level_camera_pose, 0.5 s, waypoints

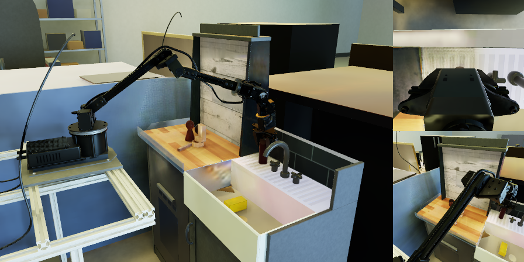R 205 363 913, 17 98 10, 50 1 -87, 42. Camera 421, 0 33 94, 100 1 0
R551591478517598510550501413042

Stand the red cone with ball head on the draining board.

R540580475520598510544500410052
